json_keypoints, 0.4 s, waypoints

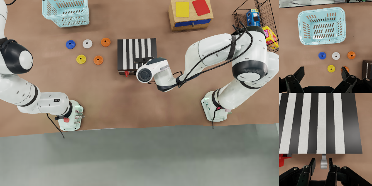R 210 -29 116, 35 -3 -94, -2 -100 2, 36. L 594 477 475, 4 3 -100, -2 -100 -3, 89. Camera -156 16 1217, 20 0 -98, -6 -100 -1
{"right": {"points": [168.6, -26.0, 228.9, 210.7, -1.3, 115.8, 209.4, -57.1, 116.9]}, "left": {"points": [589.0, 473.4, 595.3, 592.6, 422.6, 473.6, 594.5, 531.9, 477.2]}}

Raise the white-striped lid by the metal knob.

{"right": {"points": [168.9, -33.6, 223.2, 209.0, -7.3, 109.7, 207.5, -62.8, 109.9]}}
